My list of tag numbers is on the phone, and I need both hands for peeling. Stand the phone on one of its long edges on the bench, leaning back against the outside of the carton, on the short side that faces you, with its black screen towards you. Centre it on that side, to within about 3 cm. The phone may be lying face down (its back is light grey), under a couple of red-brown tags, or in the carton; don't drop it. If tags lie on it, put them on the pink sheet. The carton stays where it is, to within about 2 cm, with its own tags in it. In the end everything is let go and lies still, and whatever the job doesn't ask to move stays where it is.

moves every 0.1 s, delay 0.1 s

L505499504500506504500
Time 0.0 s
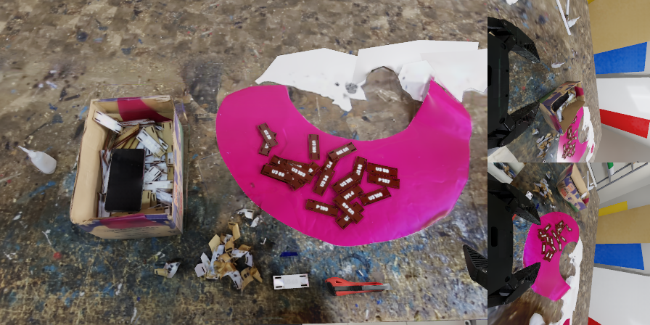C565 R593628274465558574592505540095e582638178 L374628272530558576594498465095e389639175

L510499507500512509500
L517500512499521514500
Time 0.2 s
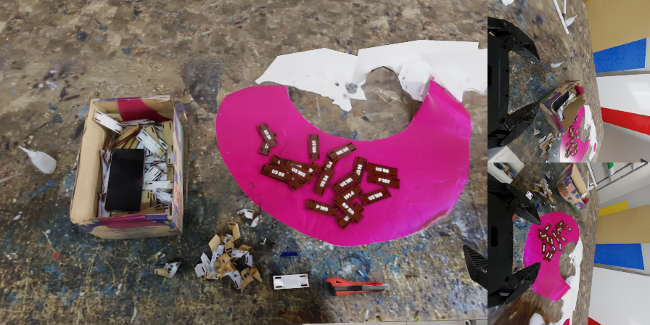C565 R593628274465558574592505540095e582638178 L376628273532560574590504457095e388638176

L522501515499527517500e476477493
L524502516499529519500e470470492
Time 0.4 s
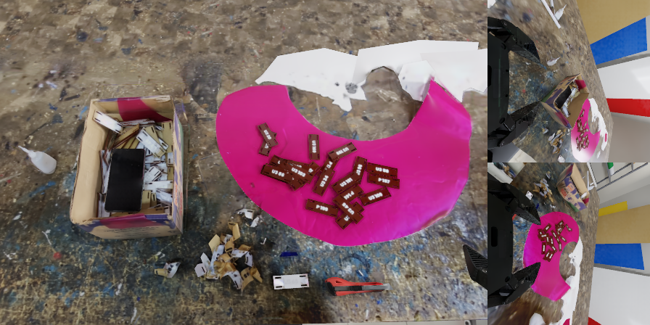C565 R593628274465558574592505540095e582638178 L381627276538563567579515441095e384634175

L522504514498529520500
L524506516498530520500
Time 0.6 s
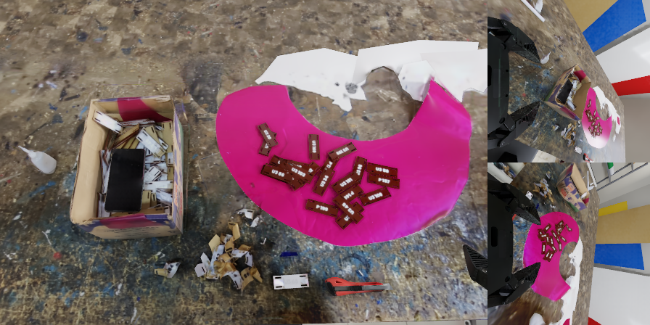C565 R593628274465558574592505540095e582638178 L386627279541570559562526426095e378629176

L524506517499530520500
L524507517499530520500e466461515
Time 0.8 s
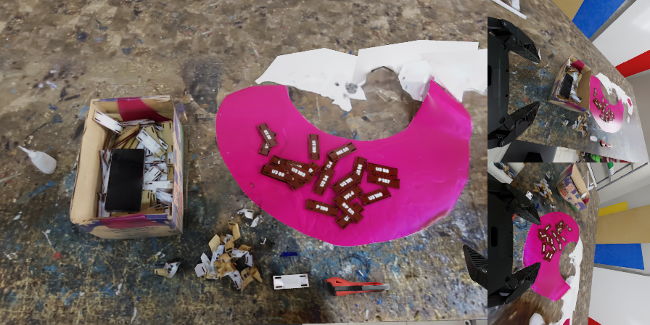C565 R593628274465558574592505540095e582638178 L391628283543576550539534415095e371623179

L524508517499530520500e465455519
L523512516498530520500
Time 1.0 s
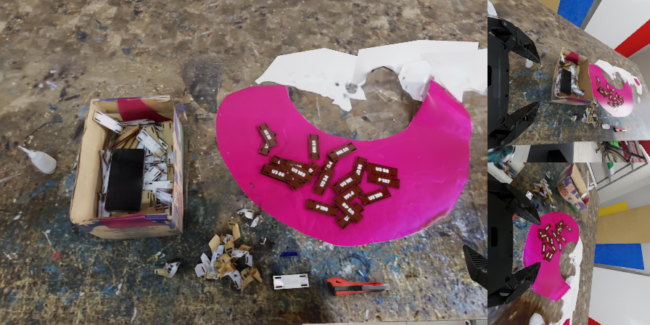C565 R593628274465558574592505540095e582638178 L395629286542580543521538410095e366617182

L524513516499530519500
L524513517499530520500
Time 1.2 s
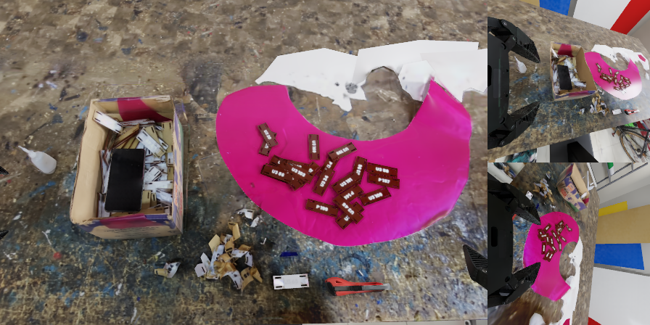C565 R593628274465558574592505540095e582638178 L401632289537587533489539409095e359606191

L523513518500530520500
L523513518500530520500
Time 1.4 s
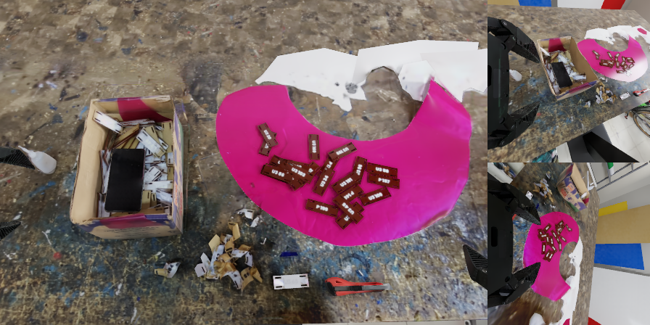C565 R593628274465558574592505540095e582638178 L407634293531592526463536414095e355597199

L523515518500530520500
L523517519500530521500
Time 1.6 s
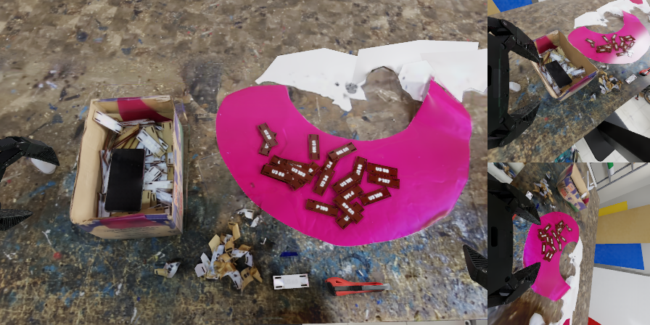C565 R593628274465558574592505540095e582638178 L412637297523595522441531425095e354585210

L522519518500530521500
L522521517500530521500
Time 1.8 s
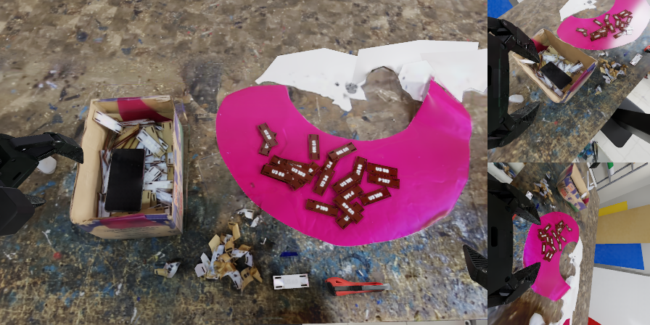C565 R593628274465558574592505540095e582638178 L416639300515597520427524436095e355576218

L522522517500530521500
L523523516500529520500
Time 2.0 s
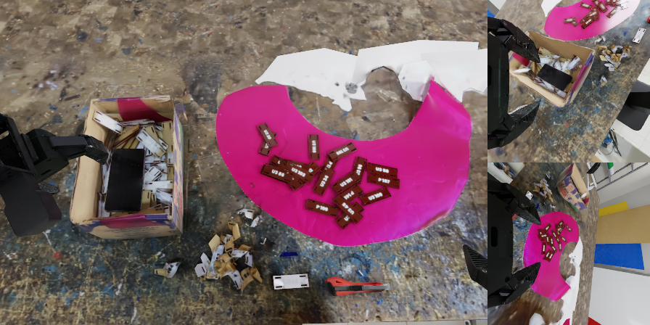C565 R593628274465558574592505540095e582638178 L420643304505598519412513454095e360565230

L523523517500528519500
L518518513500521515500
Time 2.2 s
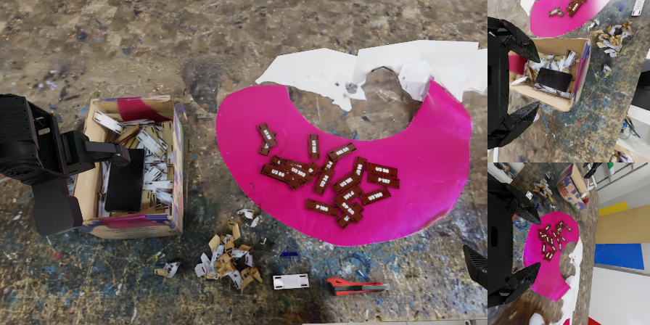C565 R593628274465558574592505540095e582638178 L426648308492598521402497479095e369557243

L513513508500515510500e521497527
L506507504500507505500e509502512
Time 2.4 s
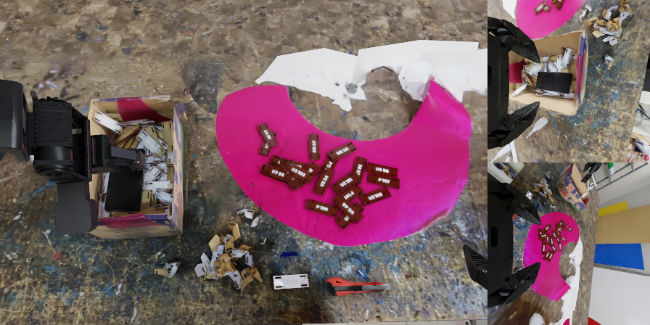C565 R593628274465558574592505540095e582638178 L429651310487597522401489490095e374555249

L502503501
hold
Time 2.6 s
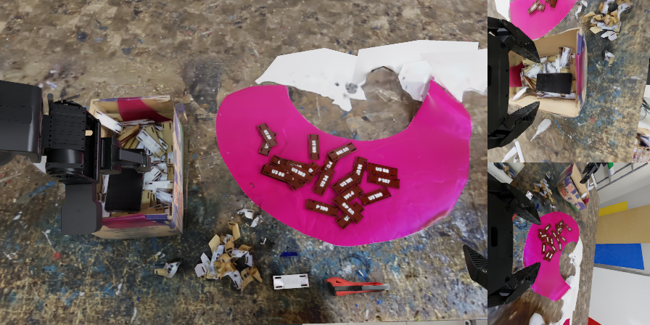C565 R593628274465558574592505540095e582638178 L429652310486597522401488491095e375555250

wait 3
L498512504500501501500
L495524507501501503500
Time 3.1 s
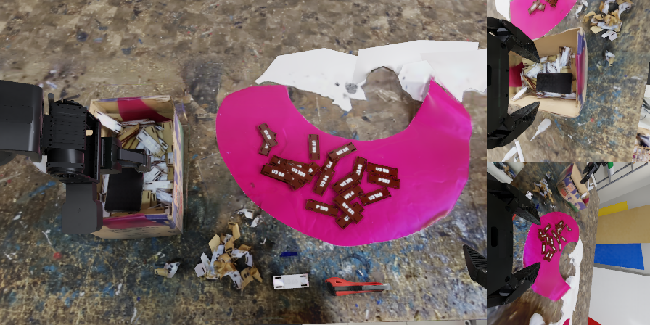C565 R593628274465558574592505540095e582638178 L429653311486596523401488492095e376556251

L491540508501501504500
L490549509501502505500
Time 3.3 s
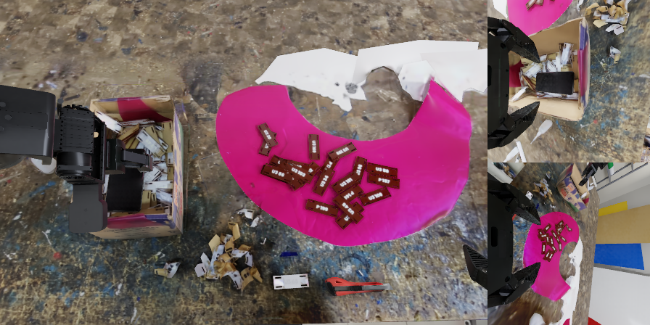C565 R593628274465558574592505540095e582638178 L428659314484595525401485492095e378558254

L491543506500501504500
L494533502499501503500
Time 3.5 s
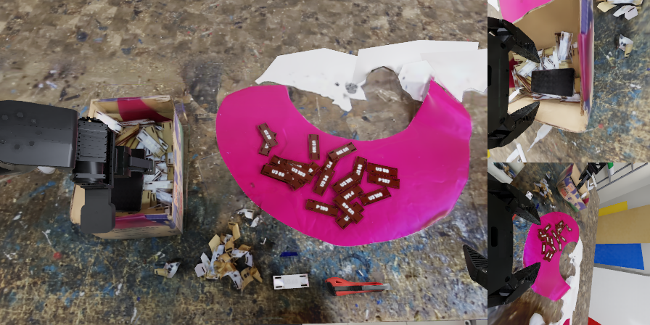C565 R593628274465558574592505540095e582638178 L426669315481595526402482493095e380561257

L496523503
L497520501
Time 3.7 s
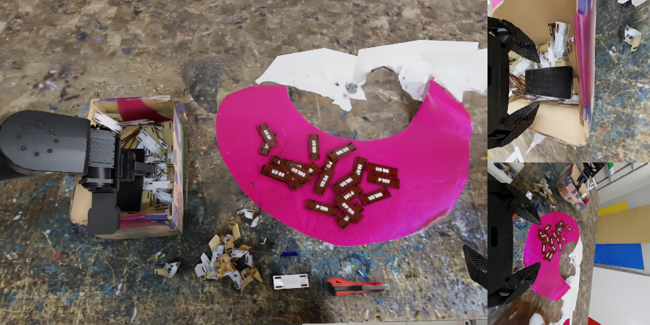C565 R593628274465558574592505540095e582638178 L425673316480594526402481494095e381563259

L497511501500500500460
L498505499500500500460
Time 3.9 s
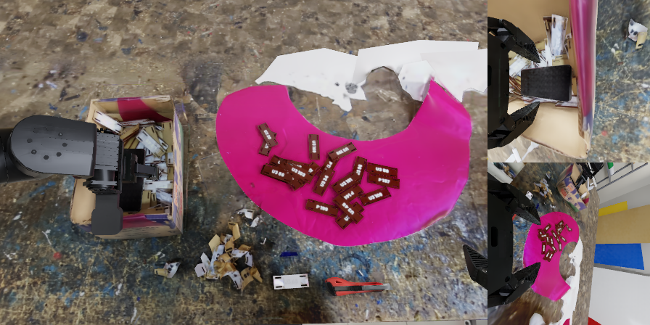C565 R593628274465558574592505540095e582638178 L425675317480594526402481494093e381564260

L499501500500499500460
L499501499500499500460
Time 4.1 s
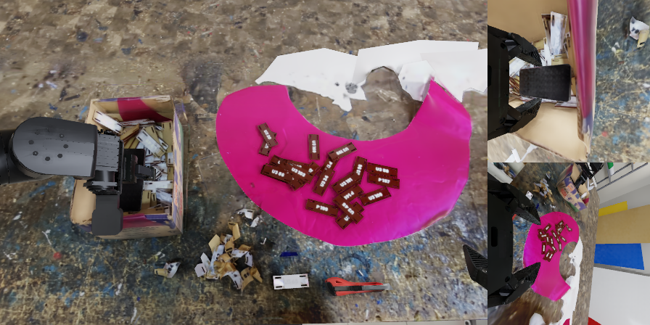C565 R593628274465558574592505540095e582638178 L425676317480594526402481494080e381565260

L500501499500500500460
L500501499499500500460
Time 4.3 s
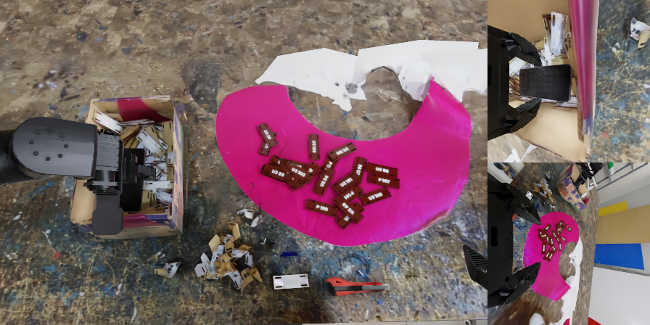C565 R593628274465558574592505540095e582638178 L425676317480594526402481493080e381565260

hold
hold
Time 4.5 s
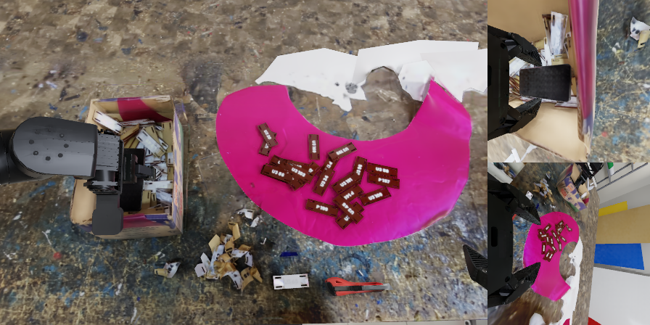C565 R593628274465558574592505540095e582638178 L425676317480594526402481493080e382565260

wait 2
R489501501499496503500 L500488499
R478502503499491506500 L500476499
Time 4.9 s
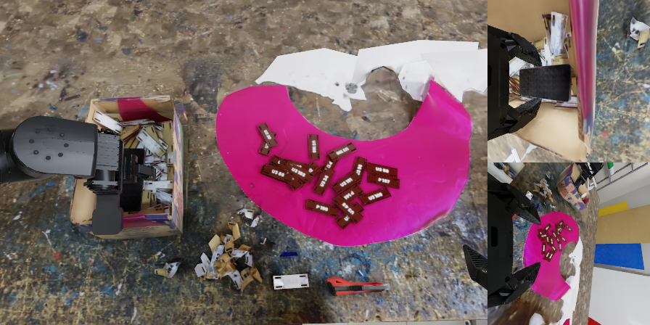C565 R592628274463558573591506541095e582638178 L425676316480595525402481493080e381564260

R462503506498485509488 L500453504
R451504507497481512488e513494508 L501437506
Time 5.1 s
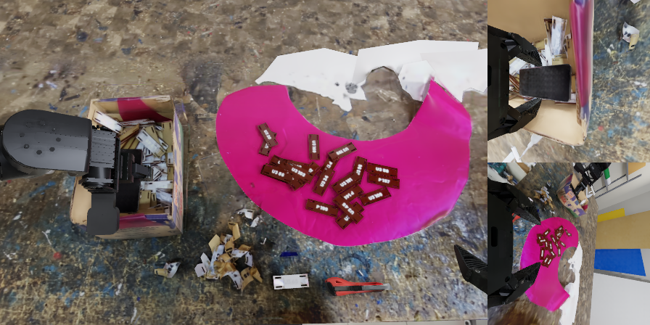C565 R586628275455556569587511548094e583638179 L424671315479595523402480493080e380562258

R444505508495478513480e516492512 L502433509504501500490
R444507507494478511485 L502437508504501500490
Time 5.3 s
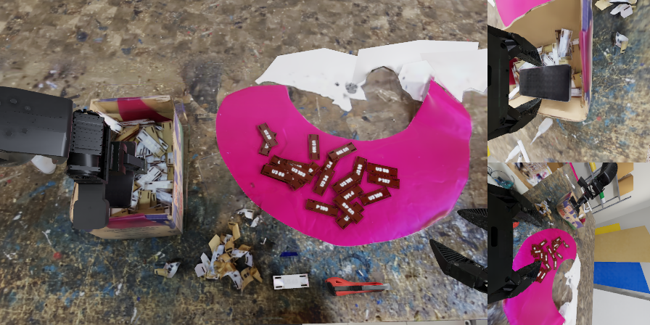C565 R575629277440552560578520560085e585637182 L424659315479595523402480494080e379557255

R439506509495478511481 L510453501503511501490
R438505509495478511487 L516467497504522503490
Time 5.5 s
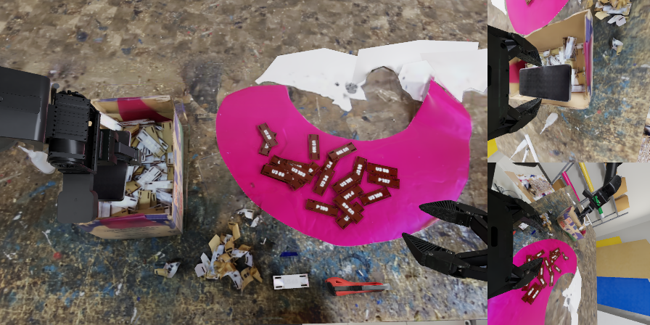C565 R560631279424548545562531572072e588637188 L425646315480594526402480499080e378552252

R439505509495478510483e513495532 L522480491506529506490
R440504509495479509488e514493535 L525486489507533507490
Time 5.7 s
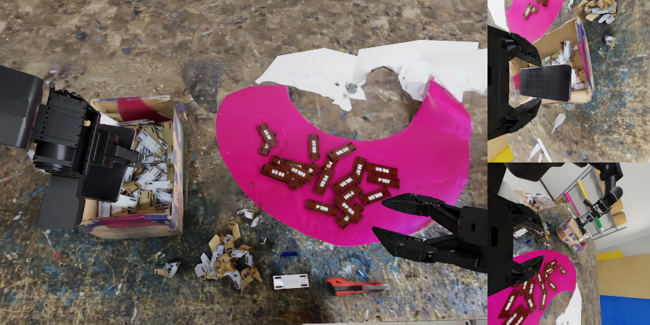C565 R547632281414542530547538580063e590636194 L429643313482593533405475518080e378550250

R445505508494481507483 L527490486507534508490
R446504508495482506488 L525490487508533509490
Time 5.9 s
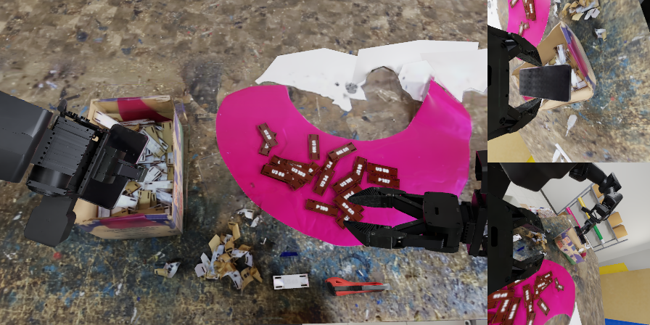C565 R535634283409538516533544583054e592636201 L434642310486590541414469540080e378548250

R448503508495483506488 L525490487509533510490
R448503508495484505493 L525490487510533511490
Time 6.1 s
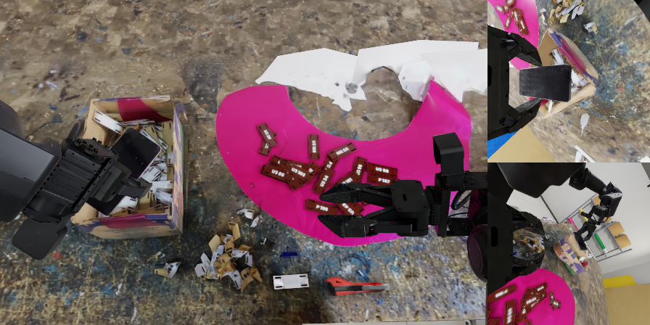C565 R525635284406534504521549585046e591636210 L438641307491587549428460557080e379547249

R448503509494485504500e492496547 L525490487510533511490
R448502508494485505500e488495548 L525491486510533512490
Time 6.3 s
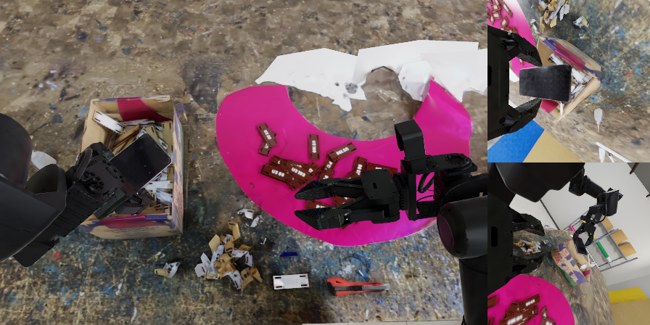C565 R514636286405530492510553584043e590636219 L443639304497582557447451569080e379547249

R448503509494486504500 L524491487510532513490
R443503509493486504500 L524491487509531514490
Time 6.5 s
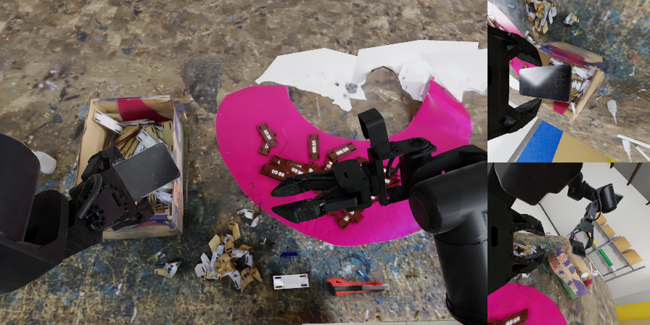C565 R507637287405528484503557582043e587635226 L446639302501579561463444574080e380546250

R444502509492486504500 L522491488509530514490
R447501508492487503500 L522491489510529514490e512495508
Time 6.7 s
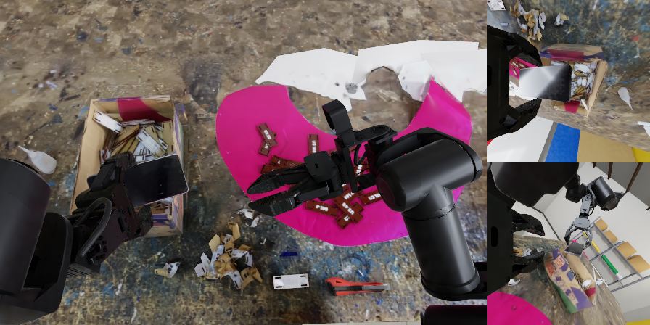C565 R493638289407523471491563577043e580635238 L452637298509575565491435576080e383544251

R461500507495492502500 L516493492508521511490
R472498504497494502500 L513496494505515508490
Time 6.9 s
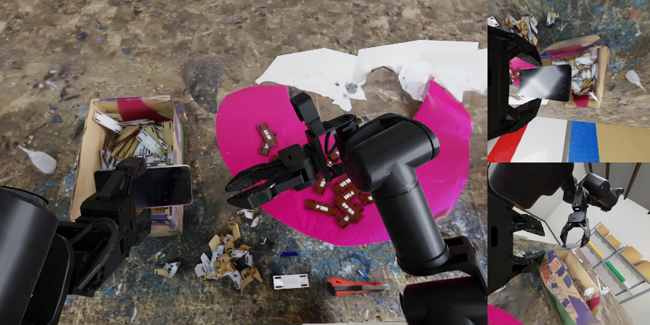C565 R484639291409520464485566574043e575634245 L455636296514572568509431572080e385543252

R487499502498497501500 L507496498503508504490
R495499501e500496505 L504497500
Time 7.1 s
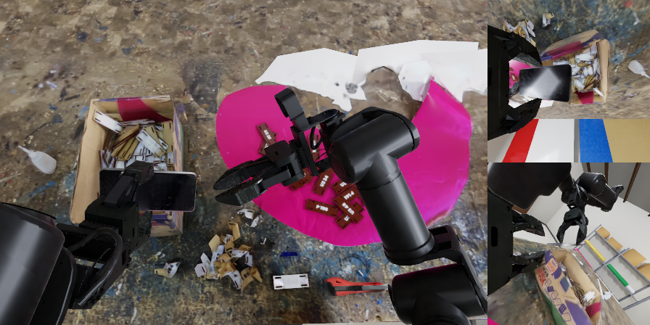C565 R481639292410519461483567572043e572634247 L456636295515572568516430570080e386542253

Re504497502 L502497502
L502497502
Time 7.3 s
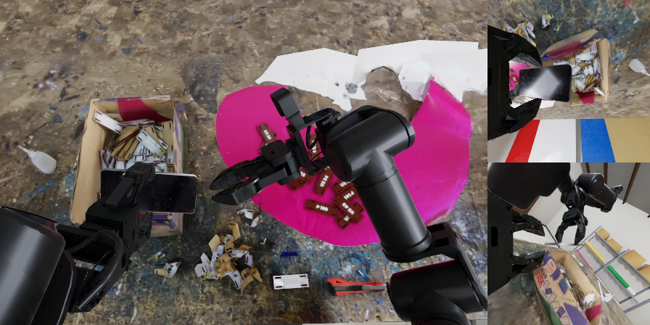C565 R481638292410518461482567572043e572633248 L456636295516572568516430570080e387542253

L502497502
L502497502
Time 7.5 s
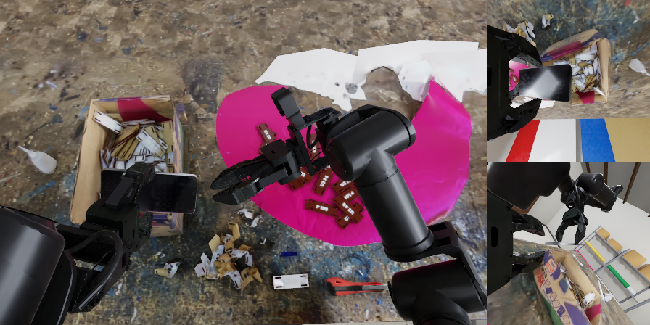C565 R481639292410518461482567572043e572633248 L456636295516571568516430570080e387542253

L501497502
L501498501
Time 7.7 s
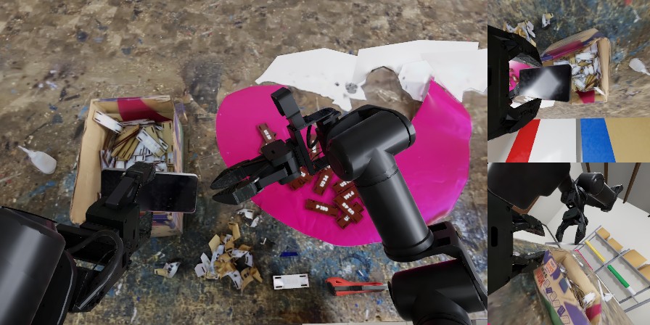C565 R481639292410518461482567572043e572633248 L457636295516571569516430569080e387542253

hold
hold
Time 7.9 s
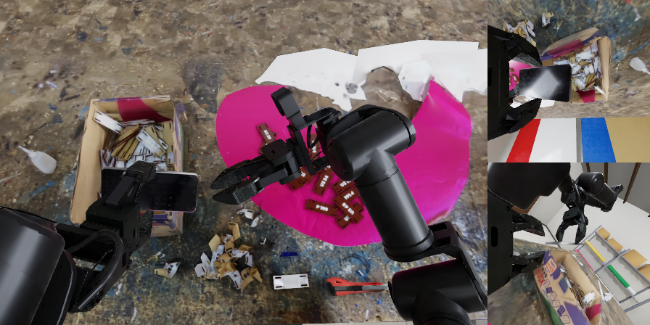C565 R481639292410518461482567572043e572633248 L457635296516571569516429569080e387542253

hold
R489502495500500500485
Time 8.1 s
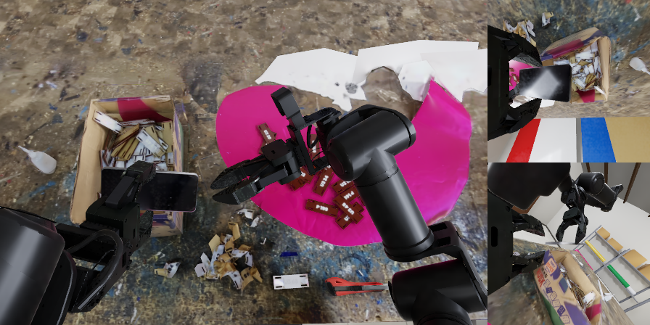C565 R481639292410518461482567572043e572633248 L457635296516571569516429569080e387542253

R479504490500501500485
R475503485500500501486
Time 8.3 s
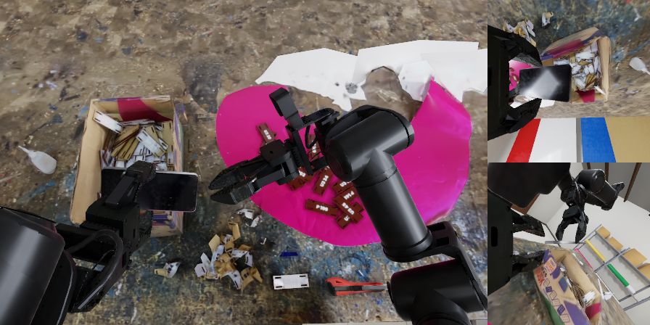C565 R478640291410520462484567573033e571635248 L457635296516571569516429569080e387542253

R477503486500500501493
R486501492499500500471
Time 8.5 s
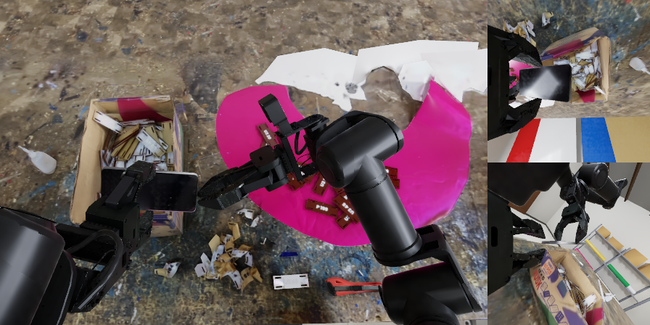C565 R473640289409519463484566573027e568636247 L457635296516571569516429569080e387542253

R494500496499500501473
R498500499500500501482
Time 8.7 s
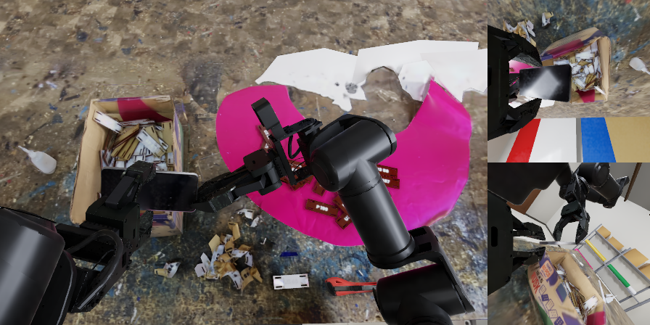C565 R472640288409519462484567573009e567637246 L457635296516571569516429569080e387542253

R499500499500500500492e503498501
R499499499500500500492e503497502
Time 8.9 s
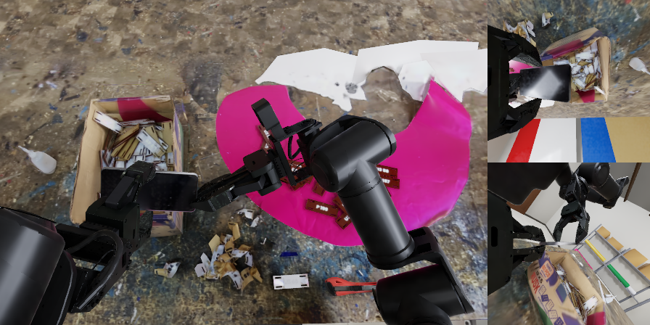C565 R472641288409519462484567573009e567637246 L456635295516571569516430569080e387542253

R500499500500500500492
hold
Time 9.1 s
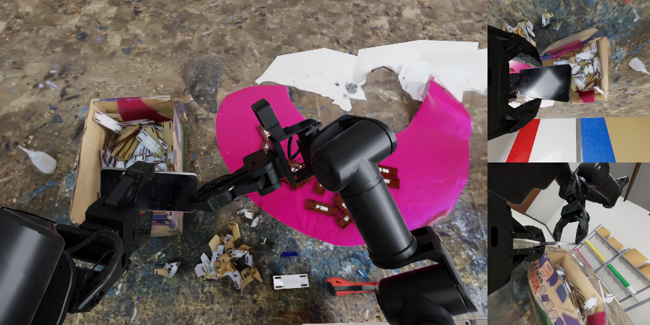C565 R472641288409519462484567573009e568637246 L456635295516571569516430569080e387542253

hold
L500500501500500500515
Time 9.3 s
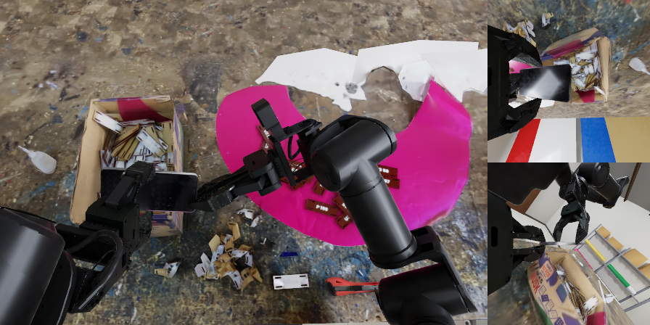C565 R472641288409519462484567573009e568637246 L456635295516571569516429569080e387542253

L500500501500500500515
L500500500500500500513
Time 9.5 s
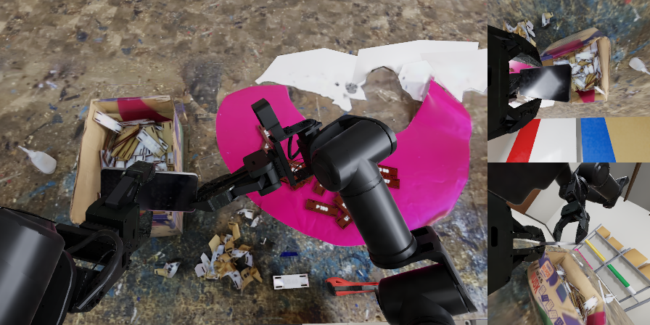C565 R472641288409519463484567573009e568637246 L457635296516571569516429569086e387542253

L499501499499499500508
hold
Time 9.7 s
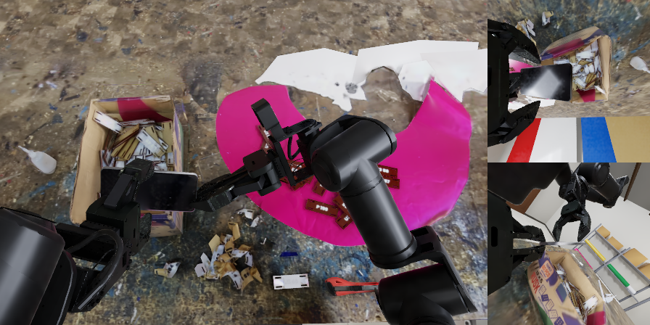C565 R472641288409519463484567573009e568637246 L457635295516571569516429569094e387542253

hold
hold
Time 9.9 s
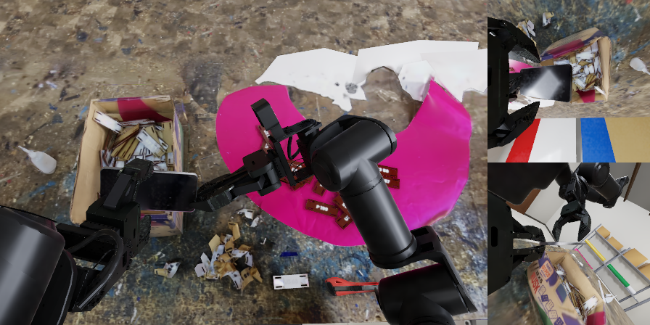C565 R472640288409519462484567573009e568637246 L457635296516571569516429569094e387542252

hold
L497490490
L495480480
R497508493503499499492 L488466472498497501500
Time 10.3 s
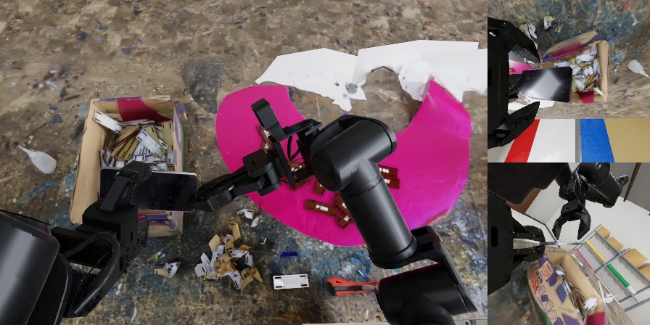C565 R472640288409519462484567573009e568637246 L455632291515572568515431570094e385539249

R494516486507498498492 L481459467496494501500
R490531475512498496492 L481463479496493501500
